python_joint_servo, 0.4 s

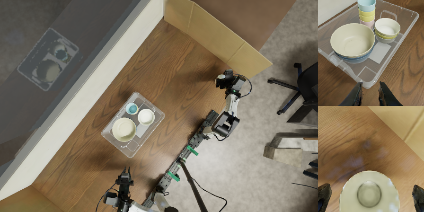R joints -81 99 60 -15 -24 -34, 128 -661 114, 48 -46 -75, -67 -74 3, 90. L joints 21 72 62 -60 59 68, 281 208 260, 48 -73 -49, -83 -55 1, 20. Camera 307 -146 1443, 5 -6 -100, -79 -61 0
right.servo_j([-1.413, 1.733, 1.050, -0.269, -0.414, -0.587])
right.gripper.move(0.090)
left.servo_j([0.359, 1.256, 1.081, -1.052, 1.033, 1.178])
left.gripper.move(0.020)

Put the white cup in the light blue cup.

right.servo_j([-1.417, 1.782, 0.998, -0.224, -0.418, -0.589])
